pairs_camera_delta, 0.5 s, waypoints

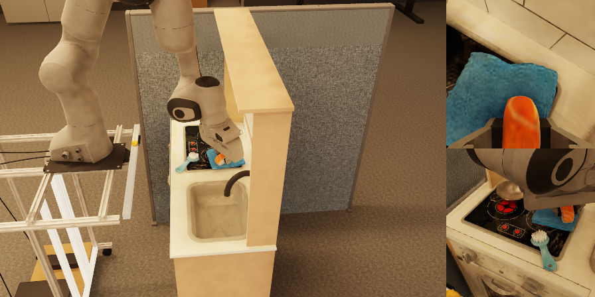R 2 30 1326, 17 80 58, 57 40 -72, 29. Camera 843, 0 -80 -60

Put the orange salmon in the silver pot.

position x=-2 y=-24 z=-6 grip=-3
